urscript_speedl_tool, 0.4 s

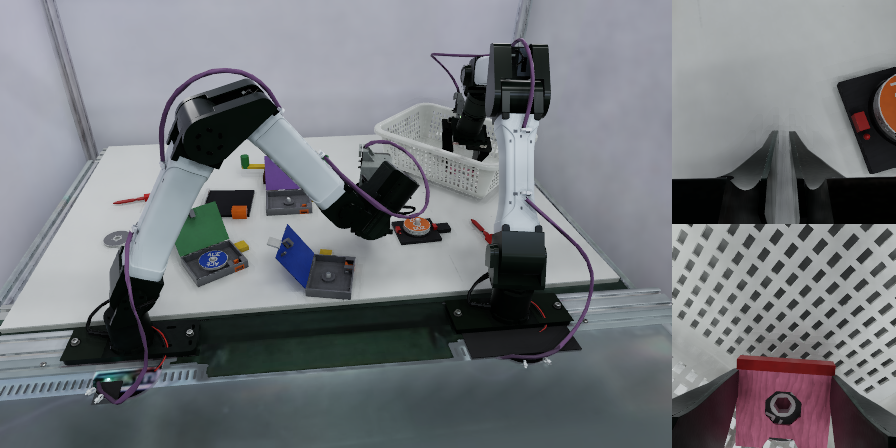R 310 566 1095, -7 95 30, 99 9 -5, 62. L 73 562 843, 7 37 93, 100 0 -8, 12. Camera 607, 0 56 83, 100 0 0

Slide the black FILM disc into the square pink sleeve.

speedl(in_tool([-0.004, 0.004, 0.026, 0.00, 0.01, 0.00]), a=5) # right
rq_move(194) # right
speedl(in_tool([0.000, 0.000, 0.000, 0.00, 0.00, 0.00]), a=5) # left
rq_move(222) # left
